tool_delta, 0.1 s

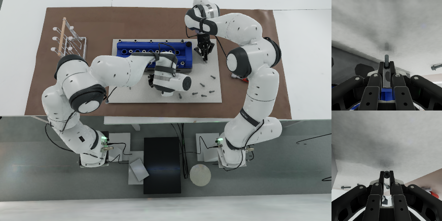R 249 1116 679, 19 78 -60, 92 6 38, 12. L -95 1108 548, -58 68 44, -61 0 -79, 12. Camera 1149, 0 96 29, 100 0 0

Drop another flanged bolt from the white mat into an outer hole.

R469495469500513484488 L477538498499502501488
